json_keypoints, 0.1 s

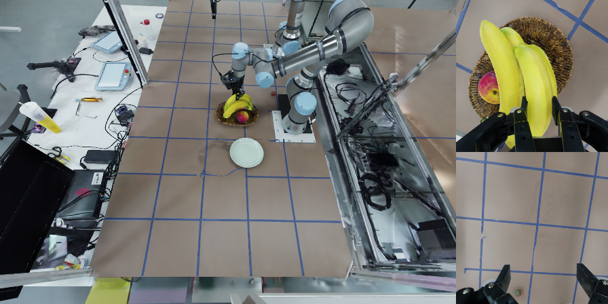R 532 -216 364, 1 -7 -100, 13 -99 7, 88. L 381 262 149, 1 -1 -100, 51 -86 1, 35. Camera 454 1131 1030, -3 -48 -88, -100 -1 4
{"right": {"points": [530.3, -208.2, 483.9, 524.8, -163.0, 360.6, 538.3, -269.5, 367.8]}, "left": {"points": [380.4, 263.7, 269.3, 395.0, 238.6, 149.6, 367.0, 286.0, 148.9]}}

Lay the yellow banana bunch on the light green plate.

{"left": {"points": [381.2, 263.6, 294.7, 387.1, 253.6, 174.9, 376.9, 271.0, 174.6]}}
